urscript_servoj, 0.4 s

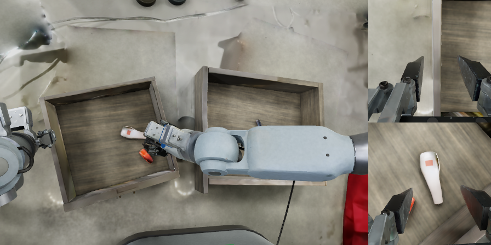R joints -7 75 -82 86 73 -31 20, 343 140 108, 18 43 -89, 92 -39 0, 59. L joints 73 -19 -7 -105 -109 36 -44, 340 413 176, 20 5 -98, 24 -97 0, 40. Camera 296 195 871, 11 -22 -97, -2 -98 21
servoj([-0.1169, 1.3058, -1.4235, 1.5064, 1.2791, -0.5412, 0.3506]) # right
rq_move(106) # right
servoj([1.2666, -0.3340, -0.1217, -1.8363, -1.9090, 0.6352, -0.7739]) # left
rq_move(156) # left

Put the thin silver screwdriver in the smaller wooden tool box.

servoj([-0.0332, 1.1557, -1.4691, 1.7349, 1.3811, -0.5043, 0.4742]) # right
rq_move(104) # right
